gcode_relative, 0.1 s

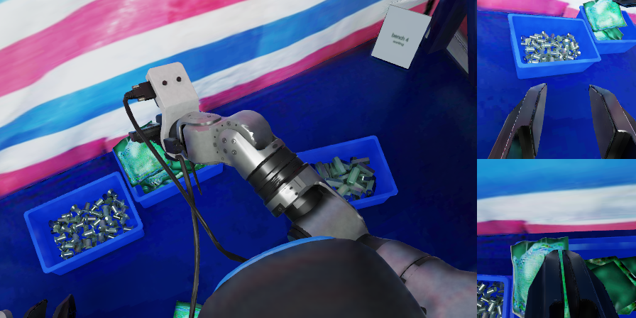R 410 37 91, 61 33 -72, 12 -94 -33, 3. L 215 220 128, 77 -40 -50, -24 -90 35, 34. Camera 57 49 768, 36 -15 -92, -38 -92 0

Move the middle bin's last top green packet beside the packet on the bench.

T1 G91 G1 X-0.6 Y0.4 Z1.6 A0.0 B0.0 C0.0 S0.0
T2 G91 G1 X0.0 Y0.0 Z0.0 A0.0 B0.0 C0.0 S34.4
